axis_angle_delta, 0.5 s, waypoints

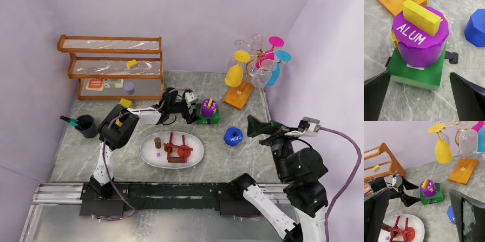R 163 -293 420, 100 4 5, 6 -93 -35, 89. L 395 -116 98, 26 -93 -26, -96 -28 4, 88. Camera -156 5 976, 48 -4 -87, 0 -100 5

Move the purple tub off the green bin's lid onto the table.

left position: 0.5 -0.5 1.5; rotation: -0.52 -0.75 -0.40 2.4
